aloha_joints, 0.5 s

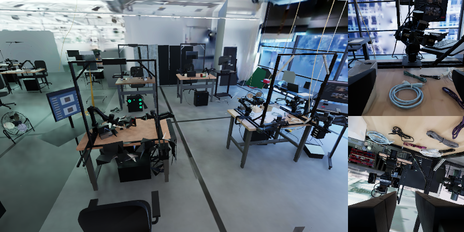R joints 25 8 16 -24 19 -11, -36 -239 207, -8 96 -27, -95 -15 -26, 26. L joints 5 42 16 27 2 3, 14 145 262, 3 -100 -1, -100 -2 -6, 80. Camera -2344 2147 1279, 89 -16 -43, -17 -99 0
[0.087, 0.737, 0.272, 0.477, 0.044, 0.055, 1.00, 0.444, 0.147, 0.279, -0.411, 0.325, -0.186, 0.33]

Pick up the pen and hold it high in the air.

[0.055, 1.005, 0.563, 0.463, 0.038, 0.016, 1.00, 1.024, 0.352, 0.540, -0.757, 0.393, -0.219, 0.32]
